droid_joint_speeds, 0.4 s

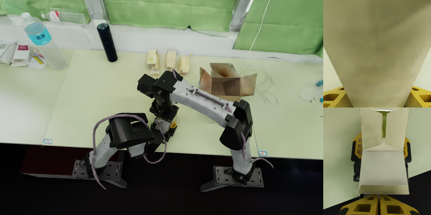R joints 59 118 112 -85 0 86, 205 26 152, 0 -1 -100, -46 -89 1, 0. L joints -66 125 23 84 -37 -11, 243 2 24, 85 -46 -24, -48 -88 -1, 51. Camera -124 31 880, 46 1 -89, 4 -100 1

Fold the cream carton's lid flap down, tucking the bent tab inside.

[-0.21, 0.06, 0.10, -0.02, 0.00, -0.20, 0.99, 0.00, 0.00, 0.00, 0.00, 0.00, 0.00, 0.49]
